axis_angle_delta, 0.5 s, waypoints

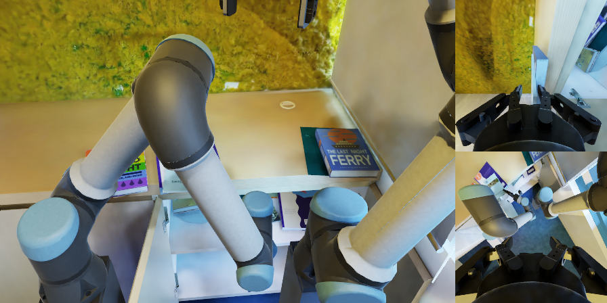R -99 -98 1063, 0 0 -100, -57 -82 0, 85. L 282 -32 446, 90 43 0, 0 0 -100, 37. Camera -504 -18 1183, 79 -7 -61, -9 -100 0

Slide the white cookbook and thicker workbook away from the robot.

right position: 0.0 0.0 0.0
left position: -3.8 0.6 -0.6; rotation: -0.01 0.00 -1.00 3.9; gripper: 0.0
